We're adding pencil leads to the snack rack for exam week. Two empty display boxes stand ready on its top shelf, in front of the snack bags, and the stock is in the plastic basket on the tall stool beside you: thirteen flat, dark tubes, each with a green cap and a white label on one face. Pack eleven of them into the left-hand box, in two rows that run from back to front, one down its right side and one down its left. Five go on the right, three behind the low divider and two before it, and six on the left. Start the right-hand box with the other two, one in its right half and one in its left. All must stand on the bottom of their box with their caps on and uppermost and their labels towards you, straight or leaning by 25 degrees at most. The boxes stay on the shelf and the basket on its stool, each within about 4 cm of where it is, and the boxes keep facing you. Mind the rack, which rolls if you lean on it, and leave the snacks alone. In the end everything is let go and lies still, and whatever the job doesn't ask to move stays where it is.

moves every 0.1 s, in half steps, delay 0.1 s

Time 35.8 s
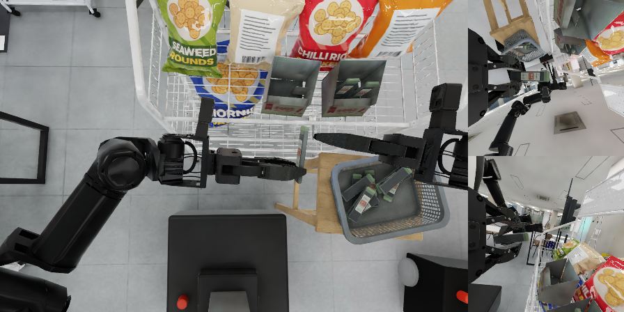C583 R543624275405522523526595516043e623588189 L541634258600509495506406465029e423612204

R489472565484522470500 L477530540550484551490
R481486553476524467500 L476534542558484561490
R477494538470524465500 L476536542562484566490
R476504518464526464500 L476534542564484566490
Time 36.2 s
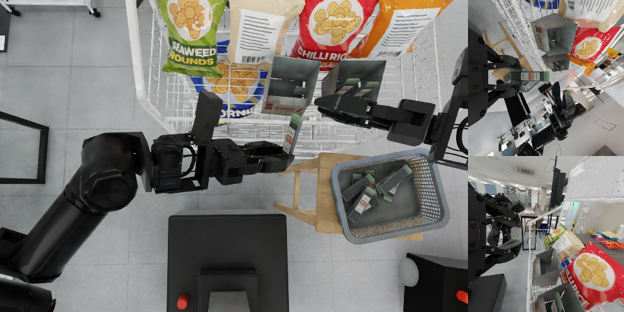C583 R542620289421551535552585491043e625583194 L535643269583551522551444435029e419611204

R477508506463528462500 L477536540562484566490
R481518489462528460500 L484534535558486564490
R484522482463530458500 L489528534556488560490
R486534474473528458500 L492526526547490551490
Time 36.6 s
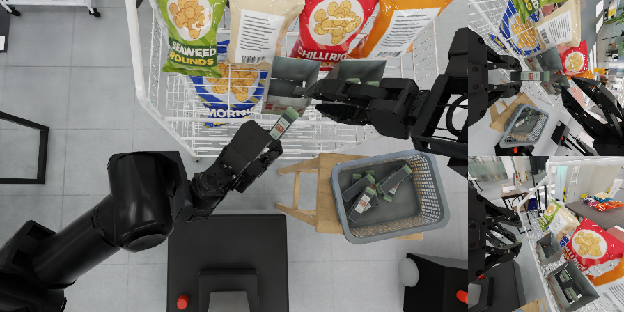C583 R541623290446578532567563460043e624582199 L528651279553566554573498431029e424611205

R488542472482526456500 L496522519540492544490
R491534474488518468500 L498516513526496530490
R485520480495510482500e490492529 L502510504512498515490
R496510492498506492500e506480516 L498502506505498506490
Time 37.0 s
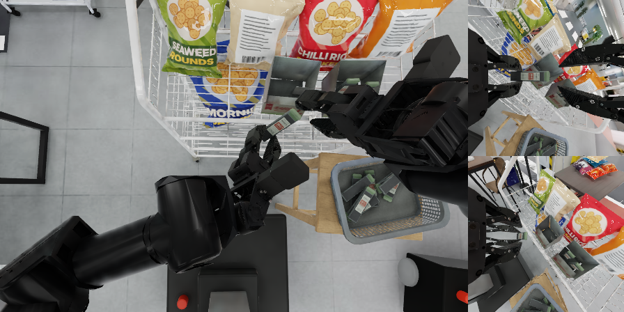C583 R540631285476593529571537440043e617587207 L527655283531562573572535440029e432613207

R499504494
hold
hold
hold
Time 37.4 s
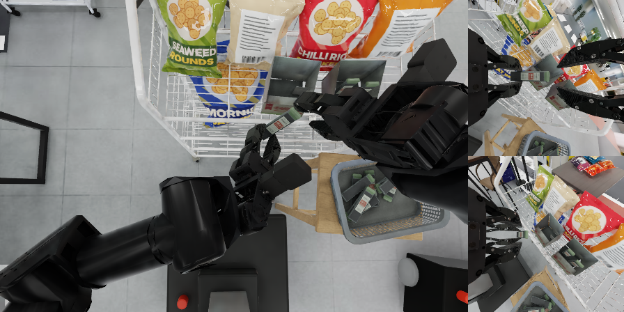C583 R540631284477593529571536440043e617586208 L527655283530561573572536440029e433613208

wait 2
R495516504
R490528508498498499500
R486542510
R485548514497500501500e492496519
R490540510e498488518
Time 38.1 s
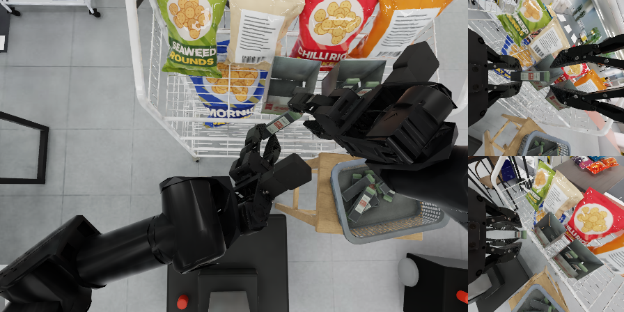C583 R538637286477593528572536440043e616587209 L527655283530561573572536440029e433613208

R500524507
R499510504
R499504502
hold
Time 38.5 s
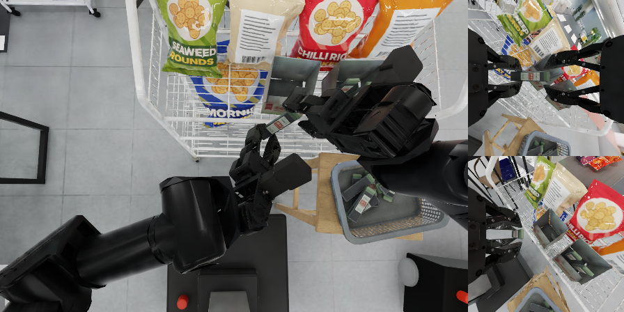C583 R537642287477594527571535439043e615586211 L527655283530561573572536440029e433613208

hold
hold
R499500502500500500476
R499500502500500500476
R502500501500500500481
